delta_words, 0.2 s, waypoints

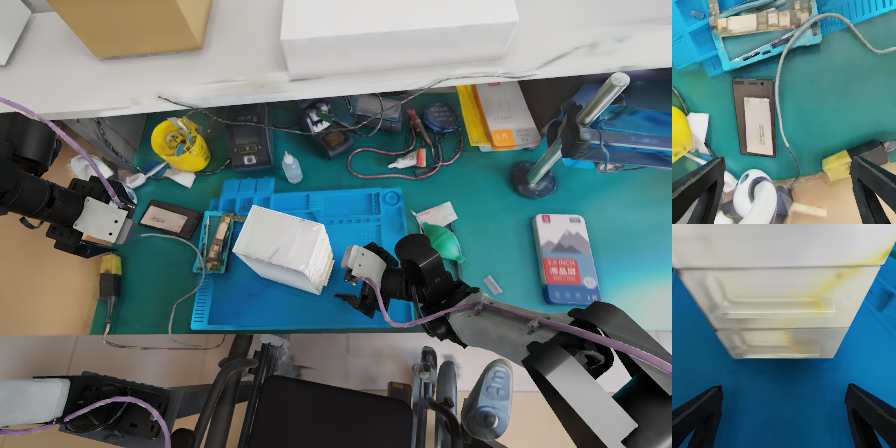R -39 666 169, -84 48 25, 29 1 96, 76. L -442 534 240, 16 98 11, -29 15 -94, 80. Camera 698, -8 92 39, 100 9 0

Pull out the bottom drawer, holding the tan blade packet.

R left 18 down 6 near 1 tipaway 0 open 1 L right 0 tipaway 0 open 1
